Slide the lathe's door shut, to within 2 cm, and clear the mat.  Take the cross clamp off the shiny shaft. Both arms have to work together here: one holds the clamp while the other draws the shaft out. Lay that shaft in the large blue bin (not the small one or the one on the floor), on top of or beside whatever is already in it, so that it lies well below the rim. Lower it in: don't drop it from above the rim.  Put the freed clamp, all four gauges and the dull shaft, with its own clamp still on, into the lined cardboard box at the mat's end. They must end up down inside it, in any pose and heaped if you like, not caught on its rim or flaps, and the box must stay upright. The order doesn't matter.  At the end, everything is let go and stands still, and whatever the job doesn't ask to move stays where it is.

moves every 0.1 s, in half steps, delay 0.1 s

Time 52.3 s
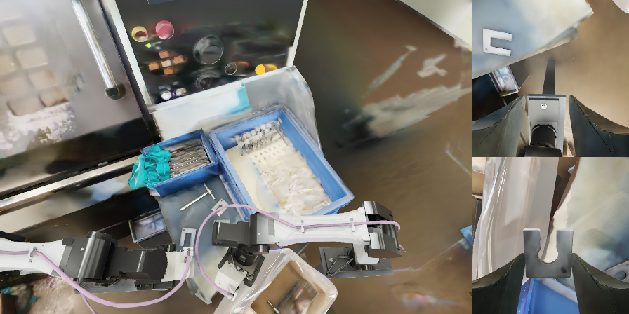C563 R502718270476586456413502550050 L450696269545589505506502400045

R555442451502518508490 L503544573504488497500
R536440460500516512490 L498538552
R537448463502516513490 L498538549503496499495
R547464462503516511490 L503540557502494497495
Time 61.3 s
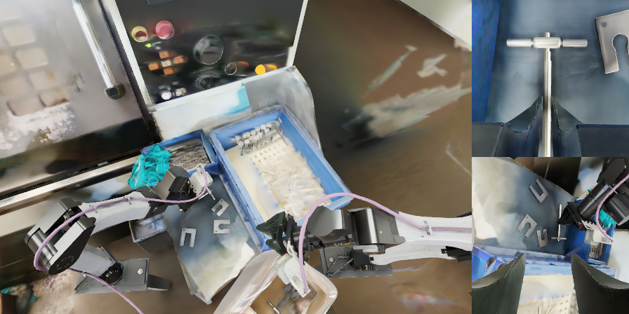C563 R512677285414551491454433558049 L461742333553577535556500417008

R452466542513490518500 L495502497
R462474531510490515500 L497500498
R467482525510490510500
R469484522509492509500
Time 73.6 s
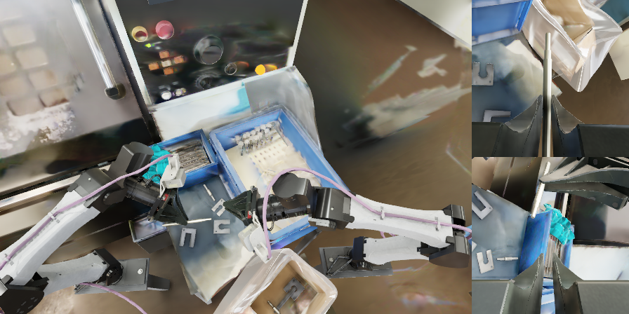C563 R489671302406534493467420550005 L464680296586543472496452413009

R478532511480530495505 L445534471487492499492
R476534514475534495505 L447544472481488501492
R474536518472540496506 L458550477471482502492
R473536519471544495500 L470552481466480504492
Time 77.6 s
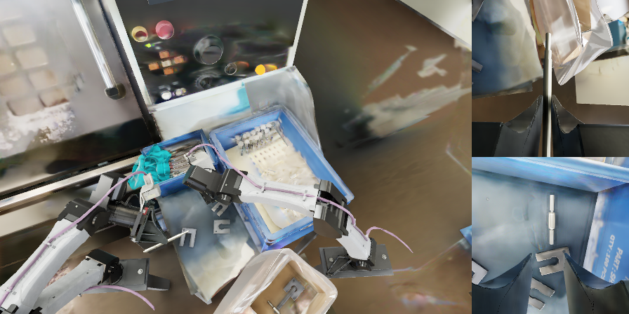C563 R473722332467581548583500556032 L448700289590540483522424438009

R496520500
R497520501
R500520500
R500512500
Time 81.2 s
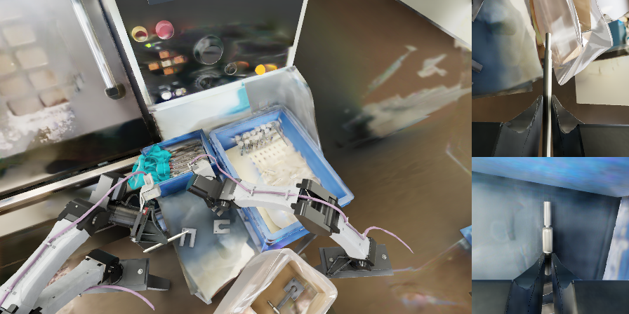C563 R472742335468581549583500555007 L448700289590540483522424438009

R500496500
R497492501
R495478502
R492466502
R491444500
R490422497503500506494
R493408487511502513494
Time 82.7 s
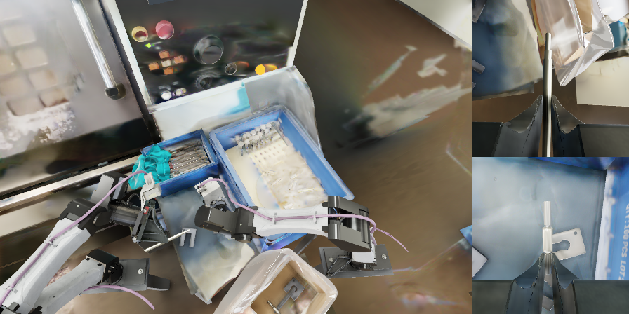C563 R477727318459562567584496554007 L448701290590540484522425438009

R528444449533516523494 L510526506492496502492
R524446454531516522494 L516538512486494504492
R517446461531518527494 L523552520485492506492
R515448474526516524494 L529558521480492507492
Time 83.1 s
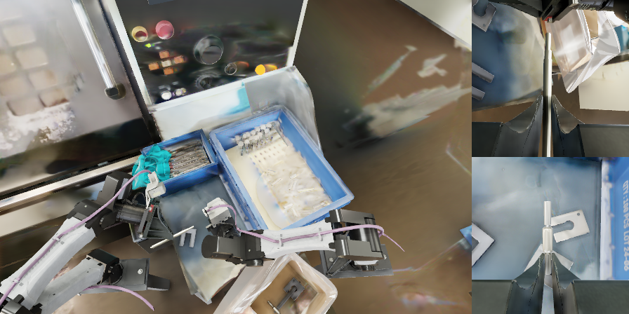C563 R480726309458548577586494551007 L451706293591539486523425438009

R512450484519514520494 L529554518479492509492
R509452496514512517494 L526542515480492507492
R507456499510510515494 L519530511484492505492
R505460496508506514494 L518520508488494505492
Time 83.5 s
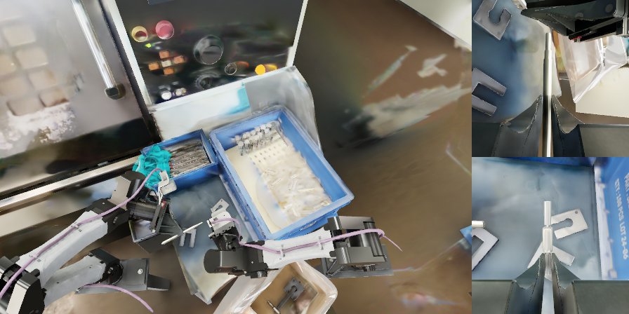C563 R481725306459540582588494547007 L456714298591540486526422443009

R502462497505504512494 L519512506491496504492
R502464497506504510494 L519510506493498505492
R502464497504504509494 L517508507494498503492
R502464497504504509494 L516506509
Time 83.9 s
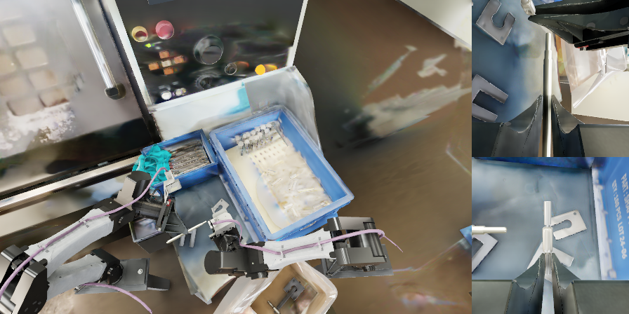C563 R482724306459538583589495546007 L459716299590540486528420447009

R500466496502502508494 L514502508
R501472498502502508494 L514500508
R500482500 L516498509
R500494500 L516498509
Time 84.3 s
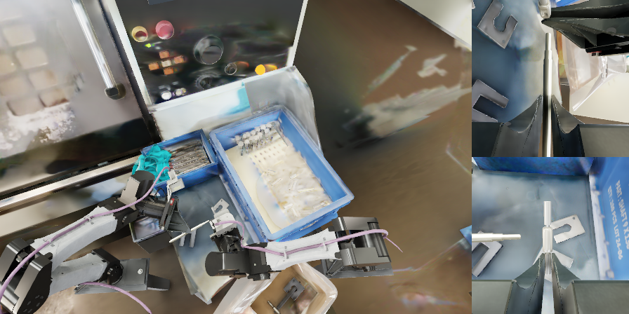C563 R482720305459535584589498545007 L461718300590541486528419448009

L511494509
L508492507
L507490508
L507490508
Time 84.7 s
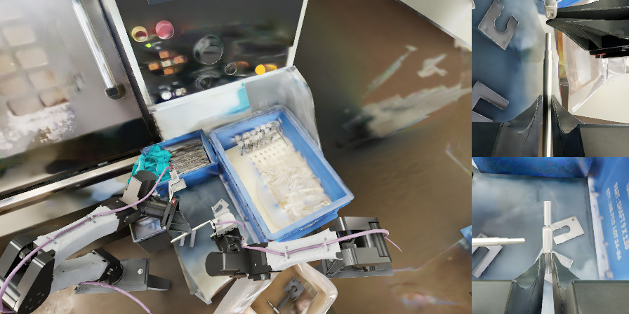C563 R482720306459534584590498544007 L461718300590541486529419449009

L507490508
L508490507
L507490508
L505490507
L503494506
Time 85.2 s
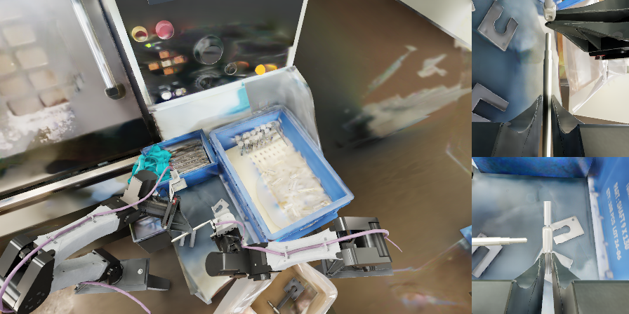C563 R482720306459534584590498544007 L462718300590541486529419448009

hold
hold
hold
L503500502
L510502503
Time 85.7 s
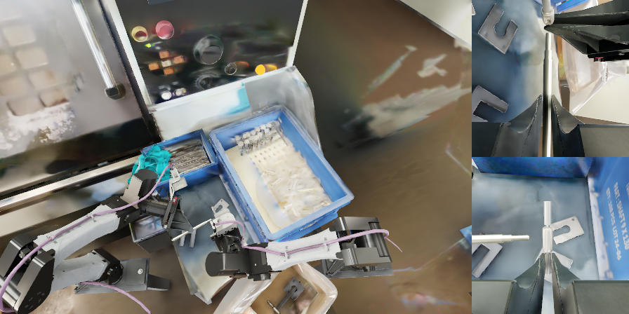C563 R482720306459534584590498544007 L462717301590541486529420448009

L512502502
L512504502
L508502502
L506502501
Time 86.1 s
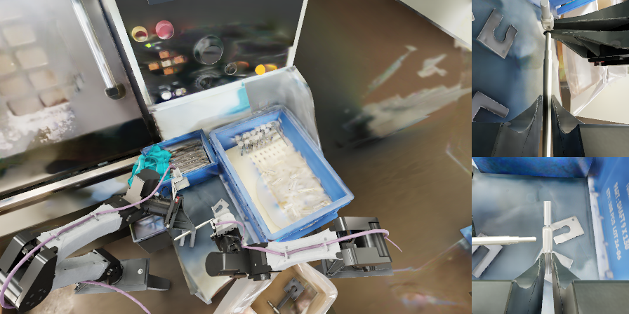C563 R482720306459534584590498544007 L464718301590541486528420447009

L504500500
hold
hold
hold
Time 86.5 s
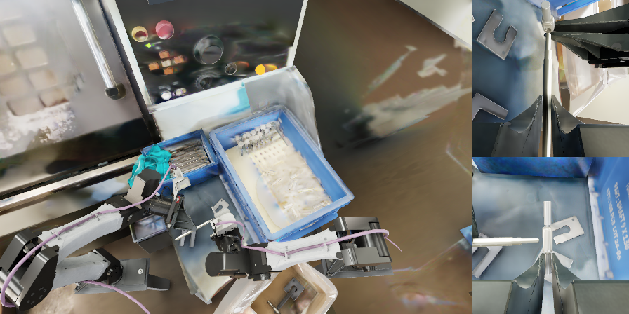C563 R482720306459534584590498544007 L465718301590541486529420448009

L502502501
L503502502
L503502502
L505500503
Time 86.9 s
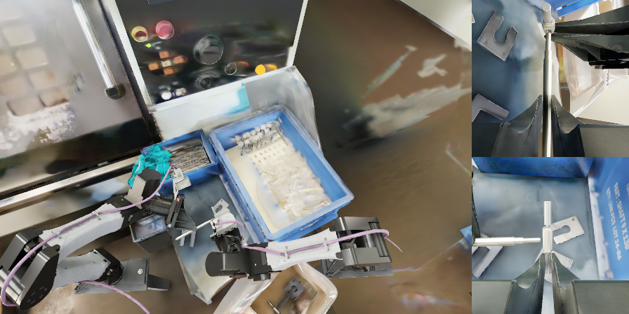C563 R482720305459534584590498544007 L465718302590541486529420448009

L505500503
L507500504
L507500504
L507500504
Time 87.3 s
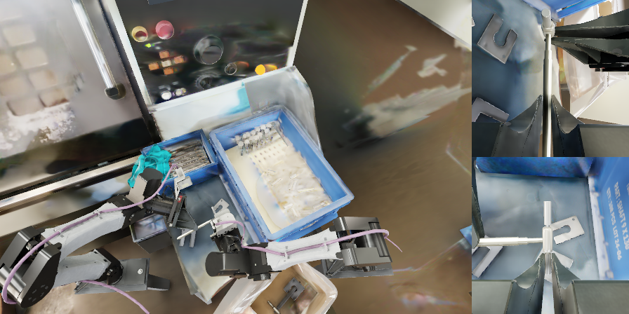C563 R482720305459535584590498544007 L466718302590541486529420448009

L505500503
hold
hold
hold
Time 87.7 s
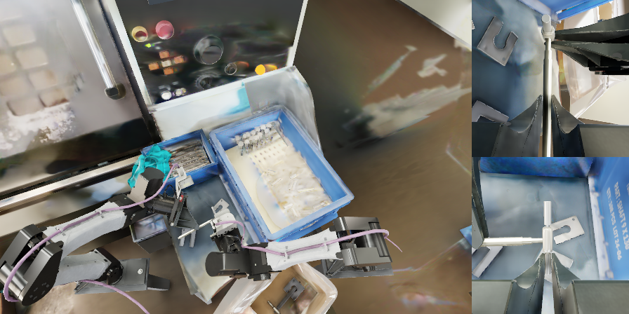C563 R482720305459535584590498544007 L467718303590541486529420448009

hold
L503500502
L507500504
L509500505
L509500505
L505500503
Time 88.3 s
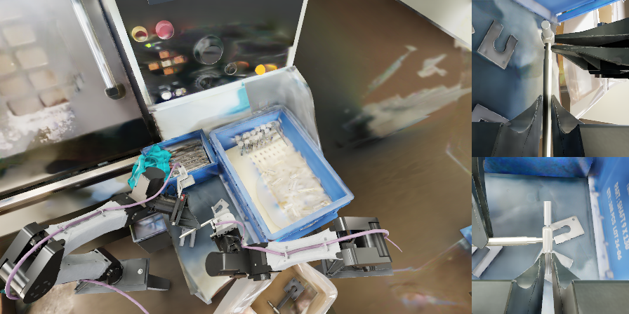C563 R482720305459535584590498544007 L468718303590541486528420448009

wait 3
L498502499
L497502498
L491502495
L488502493
L481502489
L474502485
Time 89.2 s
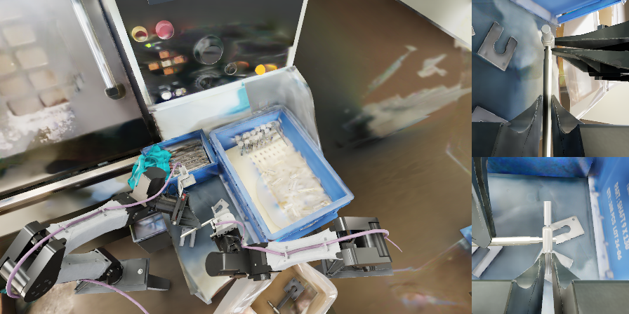C563 R482720305459535584590498545007 L468718303590541486529420448009

L465502480
L460504478
L464508478
L468510480
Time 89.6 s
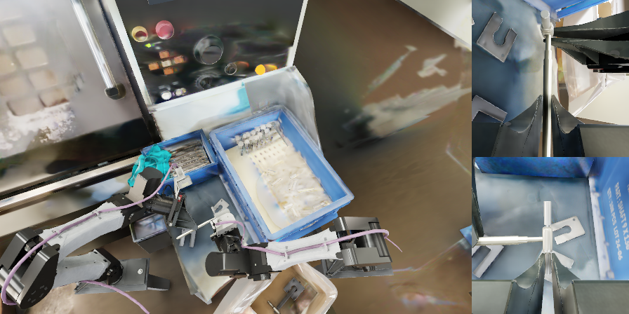C563 R481720305459534584590498545007 L465717302590542486530419449009

L469512478
L466514474
L468514475
L473512478
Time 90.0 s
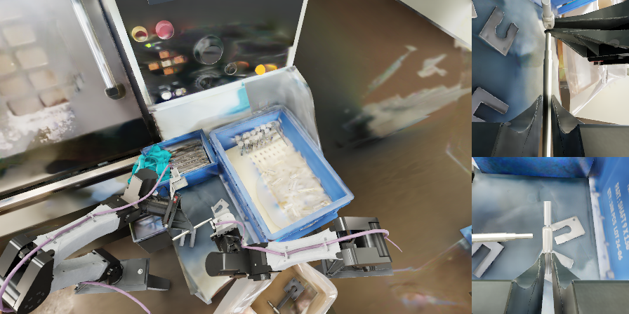C563 R481720305459534584590498545007 L462717301590542487530420448009

L474512476
L472514475
L474514476
L479514479
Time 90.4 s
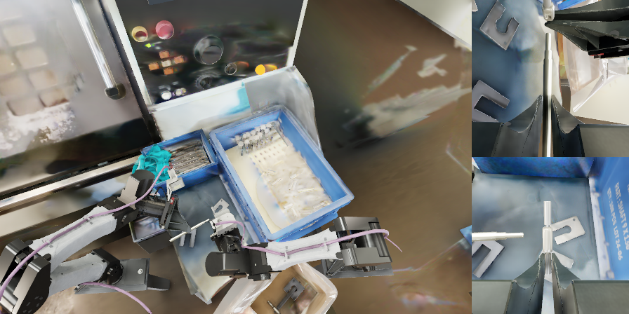C563 R481720305459534584590498545007 L460717300590542487530420448009

L484512480
L484514480
L486514481
L486514481
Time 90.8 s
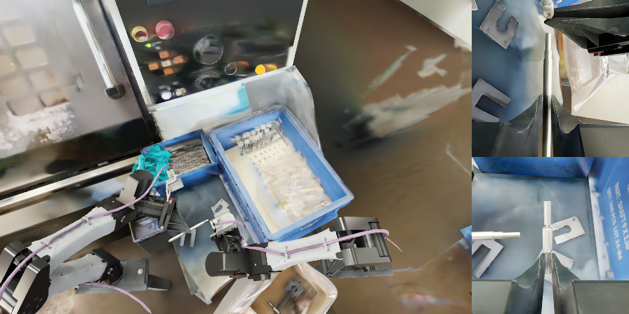C563 R482720305459534584590498545007 L460717300590541487529420447009

L489510487
L493504492
L497502496
hold
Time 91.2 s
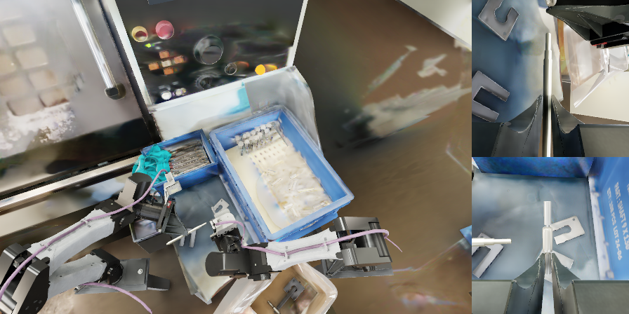C563 R482720305459534584590498545007 L458718298590541486528420448009

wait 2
R503500495500498500494
R505498491
R512496479502494497494
R518492471504490497494
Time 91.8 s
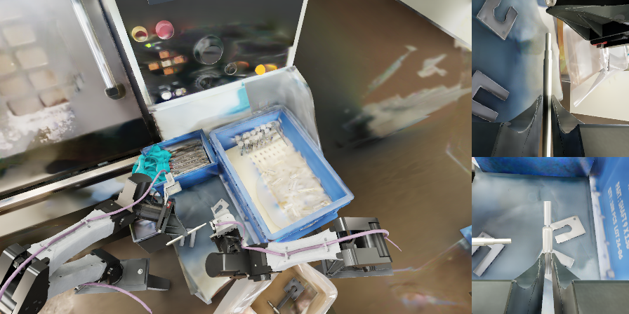C563 R481720305458535584589498545007 L458718298590541486528420448009

R528484458505484496494
R535472451506482497494
R538456441506476497494
R543454435507474495494
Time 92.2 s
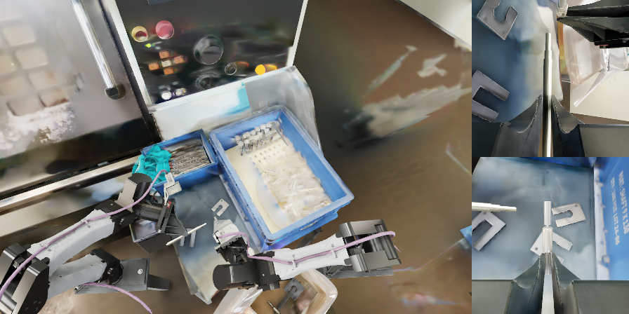C563 R486720297452535581584492553007 L458718298590541486528420448009

R534464455506480497494
R540468458504478493494
R548472456504474489494
R542472457503476490494
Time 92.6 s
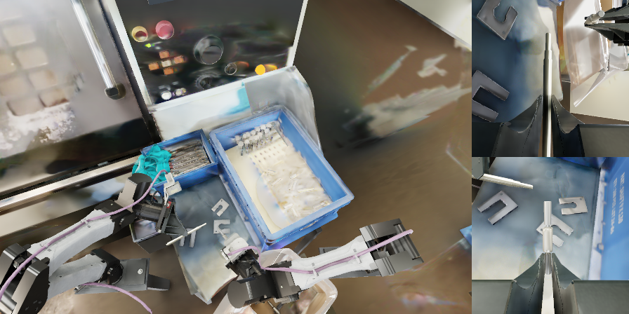C563 R491715288443535575576488563007 L458718298590541486528420448009

R544468454500470488494 L502496501
R553470454499466481494 L505492503502498501492
R543478464497472485494 L505492503
R540472461493468487494 L514478508505498503492
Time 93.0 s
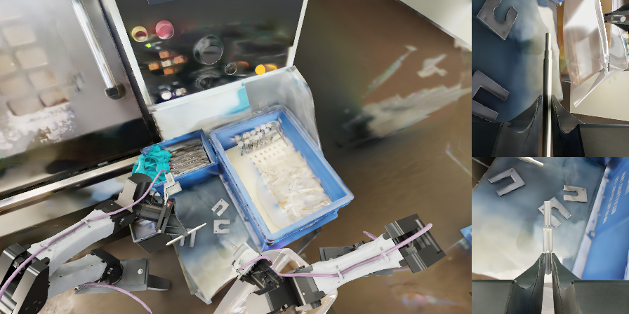C563 R499711280436540566564481574007 L458718298590541486528420448009

R549476457495464481494 L522466514509498505492
R560474446495456476494 L537444523515498506492
R558470441492454477494 L550422537525498505492
R552478449491458479494 L559412542528496504492
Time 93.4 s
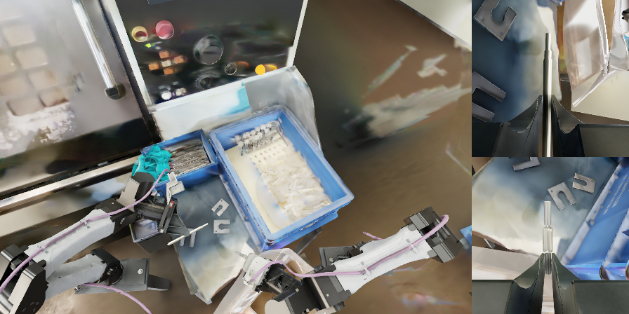C563 R508707273430549552546475585007 L461716298588545486531422446009

R541480452490460481494 L562414544527494506492
R531482458492466486494 L557428541522492506492
R525480459491468488494 L560438545520492509492
R523480463491470488494 L564442545519492511492
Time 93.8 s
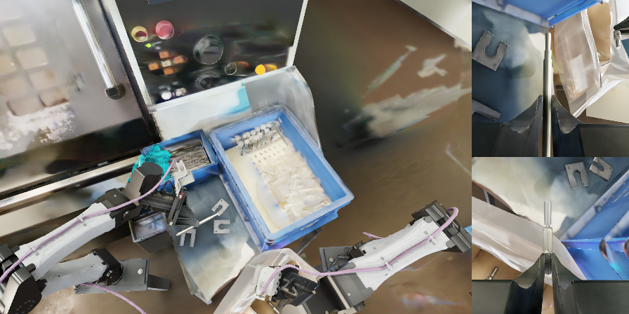C563 R517706267429560538526472592007 L469704302587548491532430437009

R522478464491468488494 L571438549522492510492
R512478470490476494494 L554450539518492505492
R512482470491476492494 L555454540518492505492
R516486472491474491494 L563456542517494507492
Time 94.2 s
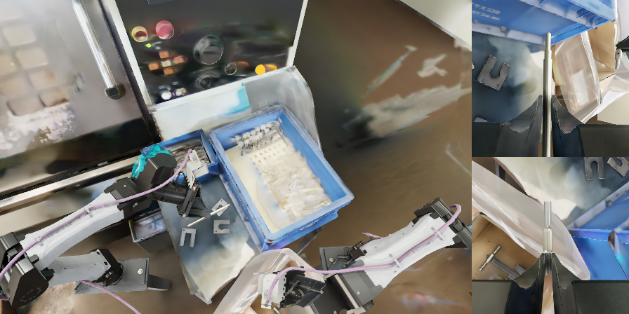C563 R521706264431567528511472595007 L478697307585553495536437431009

R521488471491470488494 L579448547519494506492
R513484473492476493494 L559458538517494503492
R512488475491476492494 L561462539516494504492
R514494476491474491494 L568466543515496506492
